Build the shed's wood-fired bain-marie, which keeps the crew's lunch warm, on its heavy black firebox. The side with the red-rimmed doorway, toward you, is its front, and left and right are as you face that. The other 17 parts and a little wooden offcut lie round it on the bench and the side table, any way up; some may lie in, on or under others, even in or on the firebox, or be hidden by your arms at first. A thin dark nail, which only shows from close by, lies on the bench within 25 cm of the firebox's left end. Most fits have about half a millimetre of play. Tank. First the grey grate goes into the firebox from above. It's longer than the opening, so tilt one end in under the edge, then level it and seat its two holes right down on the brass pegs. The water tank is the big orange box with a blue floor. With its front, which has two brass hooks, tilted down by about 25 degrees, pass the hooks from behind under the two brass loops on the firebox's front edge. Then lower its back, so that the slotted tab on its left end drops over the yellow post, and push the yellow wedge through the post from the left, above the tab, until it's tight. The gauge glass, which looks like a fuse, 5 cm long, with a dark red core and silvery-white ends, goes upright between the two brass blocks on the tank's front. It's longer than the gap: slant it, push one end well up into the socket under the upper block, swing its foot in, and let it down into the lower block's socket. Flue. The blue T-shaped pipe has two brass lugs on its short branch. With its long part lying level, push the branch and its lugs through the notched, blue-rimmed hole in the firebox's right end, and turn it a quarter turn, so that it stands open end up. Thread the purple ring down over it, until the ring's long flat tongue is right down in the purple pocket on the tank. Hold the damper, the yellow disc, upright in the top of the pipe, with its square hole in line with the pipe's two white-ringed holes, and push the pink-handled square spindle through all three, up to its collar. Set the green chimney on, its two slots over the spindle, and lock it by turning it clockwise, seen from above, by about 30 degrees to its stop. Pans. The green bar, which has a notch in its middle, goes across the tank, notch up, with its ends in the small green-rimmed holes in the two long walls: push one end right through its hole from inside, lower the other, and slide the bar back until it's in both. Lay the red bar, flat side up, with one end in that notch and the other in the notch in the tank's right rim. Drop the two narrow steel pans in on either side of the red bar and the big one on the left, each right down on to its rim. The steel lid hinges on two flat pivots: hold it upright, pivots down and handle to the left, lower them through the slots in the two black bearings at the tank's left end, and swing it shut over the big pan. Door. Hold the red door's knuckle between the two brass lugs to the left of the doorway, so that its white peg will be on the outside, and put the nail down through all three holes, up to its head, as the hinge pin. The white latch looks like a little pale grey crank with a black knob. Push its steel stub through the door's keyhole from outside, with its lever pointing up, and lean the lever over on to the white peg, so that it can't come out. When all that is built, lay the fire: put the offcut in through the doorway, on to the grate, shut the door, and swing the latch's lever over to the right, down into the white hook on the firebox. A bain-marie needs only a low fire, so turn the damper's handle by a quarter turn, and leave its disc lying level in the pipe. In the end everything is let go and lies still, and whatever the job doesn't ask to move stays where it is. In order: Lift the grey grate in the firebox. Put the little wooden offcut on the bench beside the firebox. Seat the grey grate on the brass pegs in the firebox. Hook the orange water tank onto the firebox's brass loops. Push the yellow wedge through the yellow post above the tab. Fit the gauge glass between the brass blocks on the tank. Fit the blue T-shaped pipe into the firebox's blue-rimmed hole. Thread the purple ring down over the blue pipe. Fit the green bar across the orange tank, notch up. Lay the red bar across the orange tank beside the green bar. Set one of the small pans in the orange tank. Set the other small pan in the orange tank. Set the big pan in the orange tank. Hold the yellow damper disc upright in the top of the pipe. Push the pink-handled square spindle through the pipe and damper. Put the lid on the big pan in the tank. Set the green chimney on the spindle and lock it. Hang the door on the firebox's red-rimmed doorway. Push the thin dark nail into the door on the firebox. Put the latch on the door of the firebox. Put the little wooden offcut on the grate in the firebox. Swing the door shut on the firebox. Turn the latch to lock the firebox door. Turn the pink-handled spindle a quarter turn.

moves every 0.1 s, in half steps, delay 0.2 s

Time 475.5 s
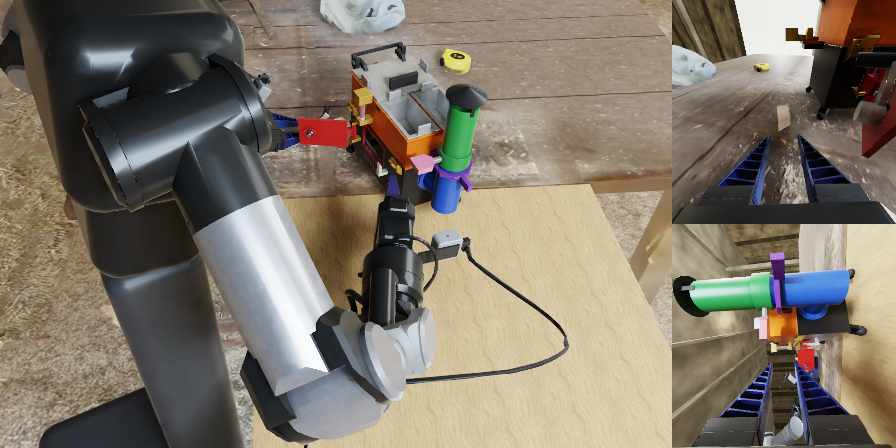C546 R522685449513496599495600504033e498643332 L486717526589524539540499408042e376651493

R516486486
R509490493
R510492499
R512492501
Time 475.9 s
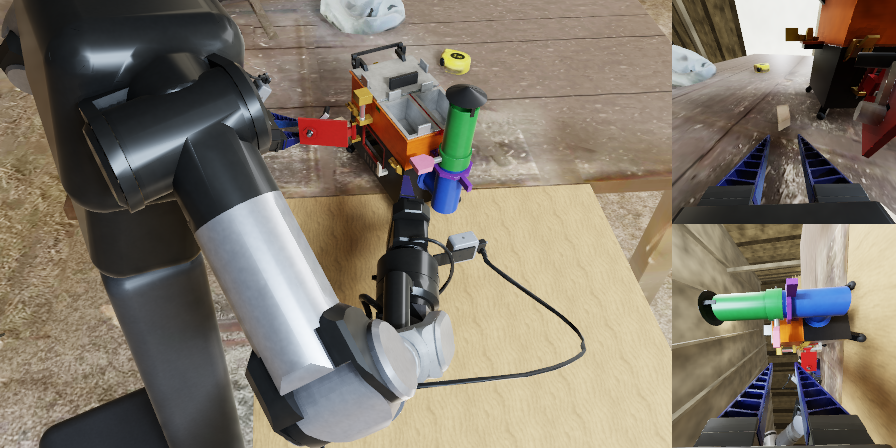C546 R527681445513496599496600504033e500639330 L486717526589524539540499408042e376651493

R514494500
R512496501
R512496501
R512496501
